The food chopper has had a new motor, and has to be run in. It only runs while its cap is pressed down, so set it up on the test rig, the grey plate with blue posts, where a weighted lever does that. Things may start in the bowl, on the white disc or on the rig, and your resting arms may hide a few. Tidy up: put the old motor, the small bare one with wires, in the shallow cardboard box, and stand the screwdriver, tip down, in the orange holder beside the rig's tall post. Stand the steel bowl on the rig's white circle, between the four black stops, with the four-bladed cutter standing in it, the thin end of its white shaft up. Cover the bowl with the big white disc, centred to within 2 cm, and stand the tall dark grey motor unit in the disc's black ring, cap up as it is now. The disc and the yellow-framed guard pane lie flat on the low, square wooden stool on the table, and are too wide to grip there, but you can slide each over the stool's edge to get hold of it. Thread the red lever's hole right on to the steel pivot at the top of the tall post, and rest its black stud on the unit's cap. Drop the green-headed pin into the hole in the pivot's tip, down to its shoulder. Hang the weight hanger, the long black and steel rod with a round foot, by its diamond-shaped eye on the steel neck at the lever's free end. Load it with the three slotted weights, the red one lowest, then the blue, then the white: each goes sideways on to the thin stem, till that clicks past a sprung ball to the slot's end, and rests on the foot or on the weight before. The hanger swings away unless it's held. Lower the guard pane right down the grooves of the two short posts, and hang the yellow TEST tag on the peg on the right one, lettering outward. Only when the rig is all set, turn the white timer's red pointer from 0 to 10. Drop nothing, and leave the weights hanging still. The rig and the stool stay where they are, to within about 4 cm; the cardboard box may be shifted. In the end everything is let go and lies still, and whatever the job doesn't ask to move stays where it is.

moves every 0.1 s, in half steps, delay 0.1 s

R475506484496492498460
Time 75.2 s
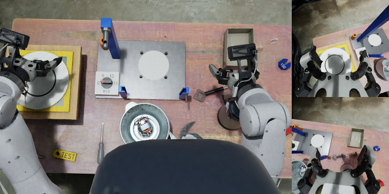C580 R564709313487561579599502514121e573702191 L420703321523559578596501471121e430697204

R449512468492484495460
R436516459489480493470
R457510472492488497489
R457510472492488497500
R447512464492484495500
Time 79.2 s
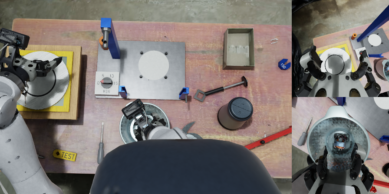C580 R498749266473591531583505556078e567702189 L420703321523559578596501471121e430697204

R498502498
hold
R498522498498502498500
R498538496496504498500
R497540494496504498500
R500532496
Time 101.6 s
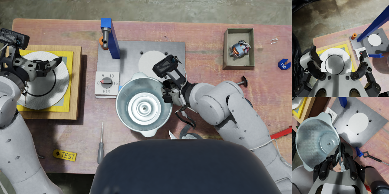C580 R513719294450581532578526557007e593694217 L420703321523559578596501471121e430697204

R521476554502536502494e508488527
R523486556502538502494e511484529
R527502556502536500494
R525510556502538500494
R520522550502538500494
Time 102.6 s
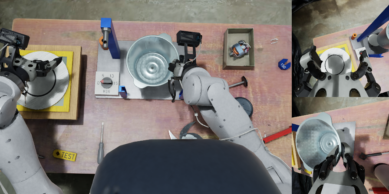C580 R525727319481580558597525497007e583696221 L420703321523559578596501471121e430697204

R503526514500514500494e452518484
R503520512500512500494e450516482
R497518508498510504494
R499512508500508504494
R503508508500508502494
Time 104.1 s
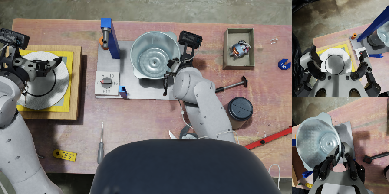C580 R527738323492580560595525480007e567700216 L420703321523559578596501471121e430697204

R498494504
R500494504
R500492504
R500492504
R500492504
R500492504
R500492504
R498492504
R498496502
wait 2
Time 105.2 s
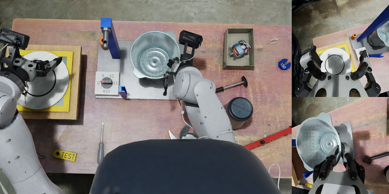C580 R527737323492579560595525480007e566700215 L420703321523559578596501471121e430697204

R498514500
R498526500
R498536496
R498530496e477502488
R498518496e477502490
R498516496
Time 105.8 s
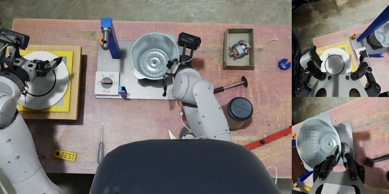C580 R527742324492579561595525481007e564701214 L420703321523559578596501471121e430697204

R500516498
R500516498
R498516498
R498518498
R500518496
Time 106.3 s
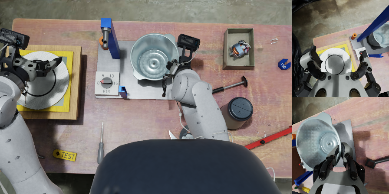C580 R527745324492579561595525480007e562701213 L420703321523559578596501471121e430697204

R500512496
R500506498
R500506498
R500506498
R500504498
R500504498
R500504498
R500504498
R500502498498500500524
R500502498498500500524
R500502498498500500517
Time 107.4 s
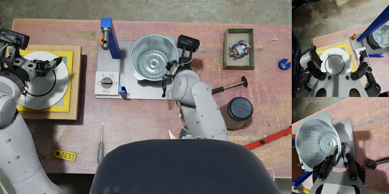C580 R527747324492579560595525480019e562701213 L420703321523559578596501471121e430697204

hold
hold
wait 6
R504470478
R506440457500496500500
R508430471504480496516
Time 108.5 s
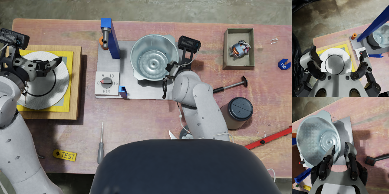C580 R527743320491580559595525480029e564701212 L420703321523559578596501471121e430697204

R513440489501468492516
R516448505501466490509
R515450515503464490500e541488533
R515460507503464490500
R518464502501466492500
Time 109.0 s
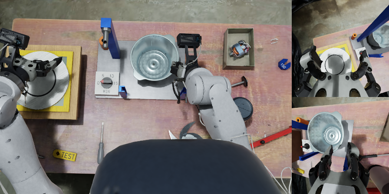C580 R529730318479581554598519509044e575700215 L420703321523559578596501471121e430697204

R515472491501466490500
R517474487503466490500
R514484471501464490500e563478507
R515492465501466490500e569476504
R517498458501464488500
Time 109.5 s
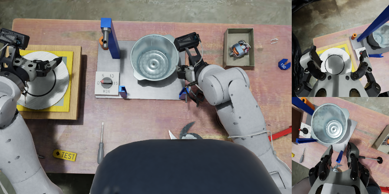C580 R531725313468583545591513540044e586696218 L420703321523559578596501471121e430697204

R514498455499464490500
R512500451499464490500
R512502451499464490500e564466497
R512504447499464490500e568458500
R518502450503464488500
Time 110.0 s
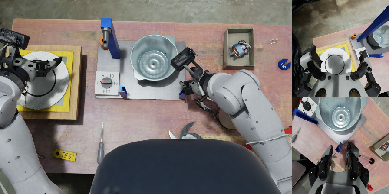C580 R532725300462586532573507568044e600690217 L420703321523559578596501471121e430697204

R513504445501464490500
R511506439499464490500
R510510433499464490500e554454495
R508512429499464490500e556448495
R516514428499466488500
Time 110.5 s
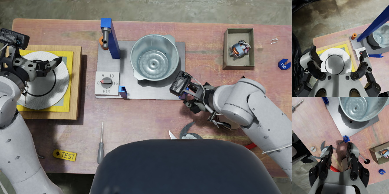C580 R535726285460590520548502588044e611682215 L420703321523559578596501471121e430697204

R510514427499468492500
R505514441499476494500
R505518441499478494500e527470488
R504518431499476494500e529466487
R508518431499476492500
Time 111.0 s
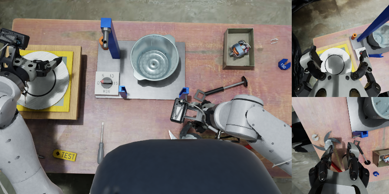C580 R536730270462592510525500597044e619674212 L420703321523559578596501471121e430697204

R504512453500484496500
R501510460498488498500
R501510460498488498500
R501510462500488498500
R501508468500490498500
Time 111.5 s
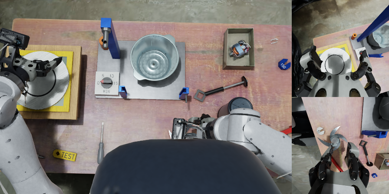C580 R537733259464593505512499599044e623670209 L420703321523559578596501471121e430697204

R500508472498492498500
R500506478500492498500e508488503
R500504480500492498500e508486503
R503502486500494498500
R501502486
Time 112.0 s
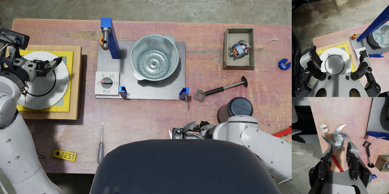C580 R538734253466594502506500600044e624668208 L420703321523559578596501471121e430697204

R499502484500494500500
R499502486
R499502492
R499500494
R499500494
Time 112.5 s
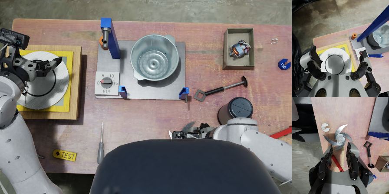C580 R538735251466594501504500600044e624668207 L420703321523559578596501471121e430697204

R498500496
R498500496
R498500496
R498500496
R498500496
R498500496
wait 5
R500524500
R500544502
R504550500
R502528500
R502524498
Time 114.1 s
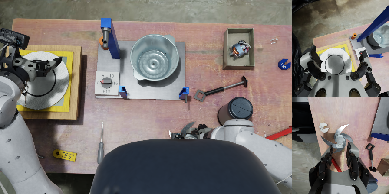C580 R537742251466594501503500600044e623670206 L420703321523559578596501471121e430697204

R502526500
R504526500
R502518500
R502516500
R502516500
